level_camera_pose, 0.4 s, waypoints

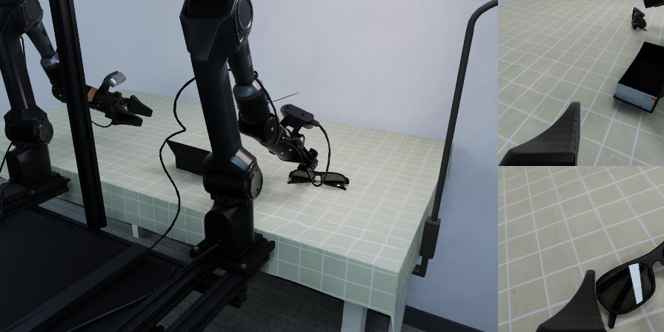R 125 388 959, 48 59 65, 70 19 -69, 65. L -294 340 1155, 93 35 -8, -8 -1 -100, 85. Camera 462, 0 39 92, 100 0 0
R531597490548559565570519431065 L427585539593535492492499400085

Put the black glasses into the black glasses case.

R537596491530585544514542410047 L427585539593535492492499400086
